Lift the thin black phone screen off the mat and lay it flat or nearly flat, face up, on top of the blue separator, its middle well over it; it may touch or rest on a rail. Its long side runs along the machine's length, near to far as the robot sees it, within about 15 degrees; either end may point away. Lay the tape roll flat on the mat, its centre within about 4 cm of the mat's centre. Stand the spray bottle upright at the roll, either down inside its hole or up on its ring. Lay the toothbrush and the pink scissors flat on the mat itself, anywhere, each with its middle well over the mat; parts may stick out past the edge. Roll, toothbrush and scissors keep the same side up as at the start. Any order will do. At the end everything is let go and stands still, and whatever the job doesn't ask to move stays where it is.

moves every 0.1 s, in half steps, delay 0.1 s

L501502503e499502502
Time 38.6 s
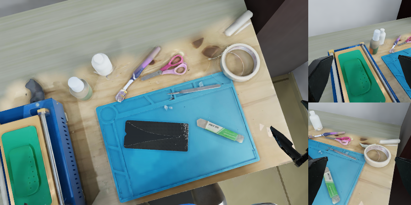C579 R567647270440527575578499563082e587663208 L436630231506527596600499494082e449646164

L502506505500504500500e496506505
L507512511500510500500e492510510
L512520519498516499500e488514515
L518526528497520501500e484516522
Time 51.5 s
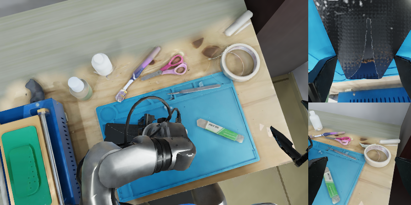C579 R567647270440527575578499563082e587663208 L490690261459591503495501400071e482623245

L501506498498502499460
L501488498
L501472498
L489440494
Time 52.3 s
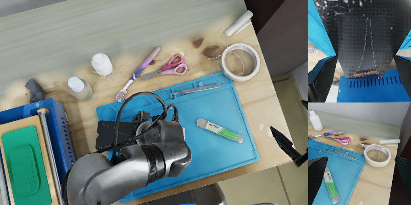C579 R567647270440527575578499563082e587663208 L487678260459591504494502400071e479612240

hold
hold
hold
L488472504500514500490
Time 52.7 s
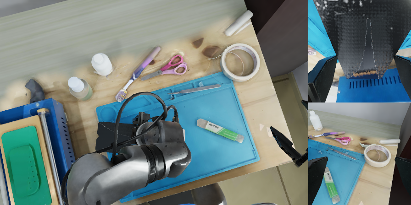C579 R567647270440527575578499563082e587663208 L487678260459591503494500400071e479612239

L476444508502528501490
L478454507501526503490
L473460503497530503490
L464452504497534503490
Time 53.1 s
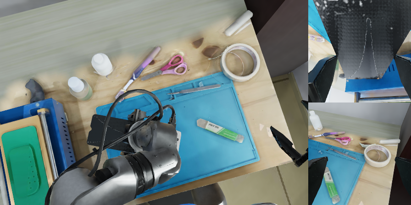C579 R567647270440527575578499563082e587663208 L484670261460591509482502402071e475606233

L471460504499528502490
L466466500497532503490
L456460499497536503490
L461466501499528502490
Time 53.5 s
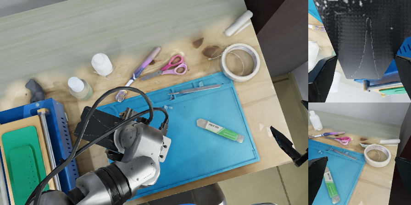C579 R567647270440527575578499563082e587663208 L478662262463591516465502406071e467602226

L456476497496532505490
L444472495496536505490
L453476496499528504490
L452484491498530506490e445530463
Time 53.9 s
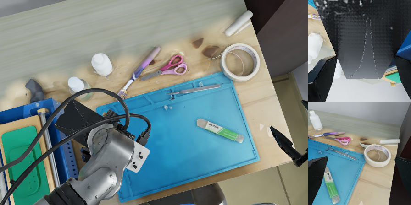C579 R567647270440527575578499563082e587663208 L469656261467591523448503414071e456603216

Re502494490 L442484490498534506490e439544457
Re502494490 L451486493499530504490
R499516525493500495487 L458488493500530506490
R503532550486504491487 L454492492499530504490
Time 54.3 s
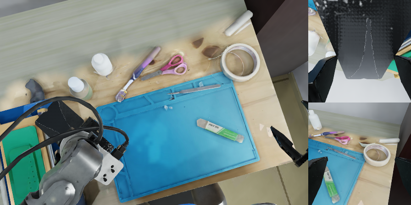C579 R567647271440528575578500562079e587662208 L459653259470591528435502424071e446610208

R507542562480506484493 L447492487499530502490
R506546566478508484486 L447494487499532504490
R504548570478510485487 L446498485499532504490
R506548566478510485493 L448498485499532504490
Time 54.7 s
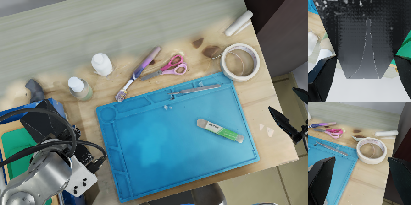C579 R568653281445540573580500560061e590659216 L450652257476591533423503436071e441616202

R506548566478510485486 L449502483497532503490
R507548569478510485487 L447506483497532503490
R506546566478510485493 L449506483497532501490
R510548567478510485493 L453516483500530500490
